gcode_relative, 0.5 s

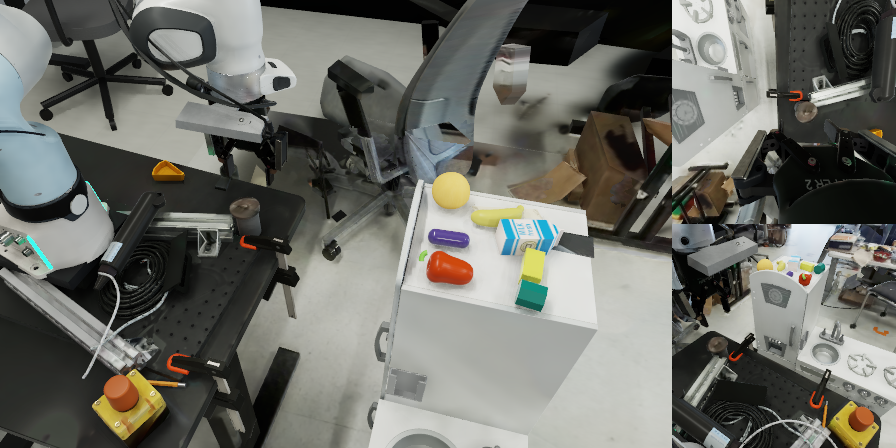R 283 178 144, 0 -6 -100, -100 -5 1, 74. Camera 665 -429 744, -24 66 -72, 94 34 0

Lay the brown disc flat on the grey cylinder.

M2
